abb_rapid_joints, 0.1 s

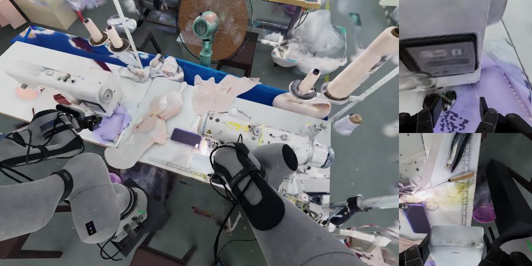R joints 31 1 13 -141 52 143 68, 321 102 175, -18 49 -85, -93 -37 -1, 71. L joints -26 -42 108 -150 -61 178 138, 176 749 64, 66 21 -73, 27 -96 -4, 58. Camera 134 23 920, 34 26 -91, 61 -79 0
T_ROB_R: MoveAbsJ [30.6,1.0,12.5,-140.7,52.3,142.6,68.3], vmax, fine, tool0;
T_ROB_R: g_MoveTo 70.7;
T_ROB_L: MoveAbsJ [-26.0,-42.0,107.9,-149.6,-61.0,177.8,138.1], vmax, fine, tool0;
T_ROB_L: g_MoveTo 57.9;

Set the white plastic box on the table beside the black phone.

T_ROB_R: MoveAbsJ [32.9,4.4,14.4,-139.7,55.1,147.8,69.2], vmax, fine, tool0;
T_ROB_R: g_MoveTo 30.7;
T_ROB_L: g_MoveTo 58.2;
